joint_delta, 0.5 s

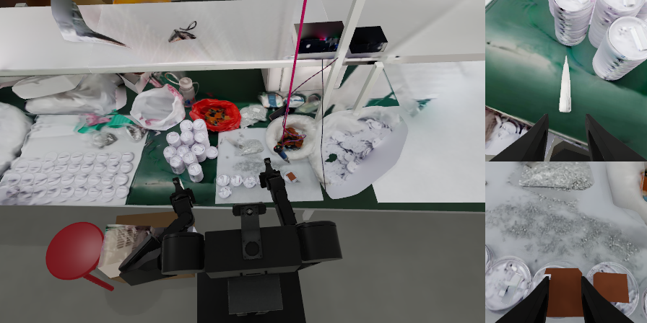R joints -5 2 12 -98 -3 -2 61, 446 -121 57, 65 14 -74, 19 -98 -2, 31. L joints 3 -38 -37 118 25 61 -56, 366 282 92, 65 17 -74, 26 -97 1, 37. Camera -182 32 1351, 48 -3 -88, -8 -100 -1

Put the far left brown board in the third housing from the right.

R494502532535510477500496 L500500500500500500500501
